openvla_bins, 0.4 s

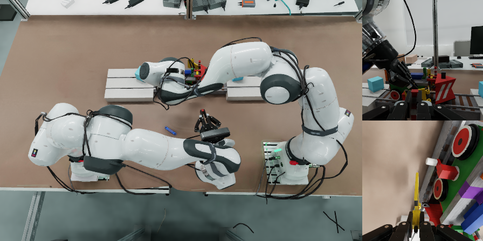R 40 -172 1143, 54 7 84, -26 -94 24, 12. L 103 -36 1016, -23 -87 44, 97 -20 12, 11. Camera 1157, -2 -36 -93

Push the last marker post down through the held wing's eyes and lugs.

128 128 128 128 128 128 1 129 106 141 139 132 126 0
